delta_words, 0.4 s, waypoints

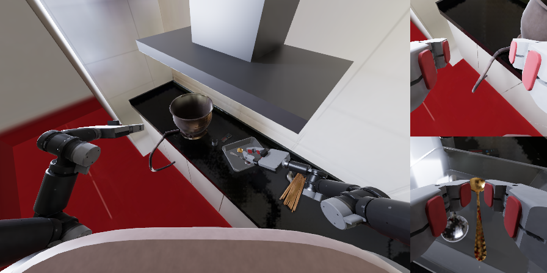R 274 815 535, -54 55 64, 77 -1 64, 25. L -422 567 544, -2 66 75, 100 4 -1, 105. Base. Camera 853, -1 77 64, 100 1 0

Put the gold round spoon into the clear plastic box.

R right 1 up 3 near 4 tipaway 0 open 2 L right 2 up 3 away 2 tipaway 0 open 1 B500500500
